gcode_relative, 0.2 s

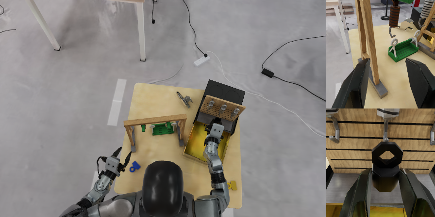R 389 -236 127, 95 -25 -20, -25 -97 1, 28. L 206 182 162, 91 -38 -18, -39 -92 1, 42. Camera 9 22 1073, 42 1 -91, 7 -100 2

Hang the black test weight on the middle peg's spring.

T1 G91 G1 X1.2 Y-0.9 Z4.1 A1.0 B4.9 C-0.1 S0.0
T2 G91 G1 X0.0 Y0.0 Z0.0 A0.0 B0.0 C0.0 S42.5
